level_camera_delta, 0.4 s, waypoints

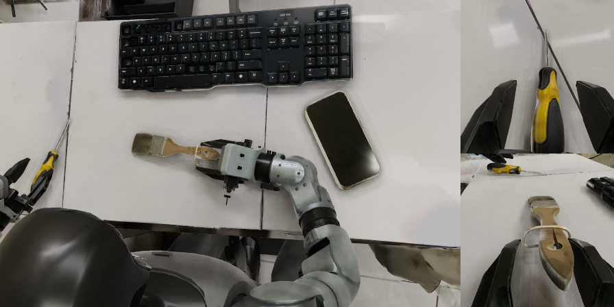R -240 819 56, -97 15 19, 20 5 98, 37. L -570 809 38, 35 52 78, 92 -1 -40, 50. Camera 848, -23 97 7, 97 23 0

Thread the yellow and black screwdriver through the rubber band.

R501500500500500500496 L502510500498500501499
